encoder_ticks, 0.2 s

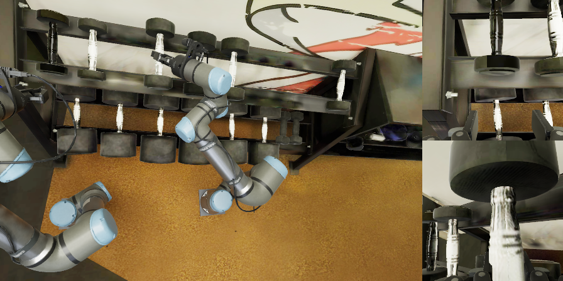R joints -46 -89 -67 -55 91 48, 541 -39 758, 62 60 -50, 20 -74 -64, 29. L joints -59 -67 -62 -106 70 28, 381 345 764, 65 -5 -76, -7 -100 0, 59. Camera -2 -9 1530, 26 -25 -93, -8 -97 24
1530,1037,1288,1424,3088,2593,29,1371,1287,1339,839,2842,2362,59

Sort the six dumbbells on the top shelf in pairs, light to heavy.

1539,1034,1286,1455,3081,2598,18,1371,1287,1339,839,2842,2362,58
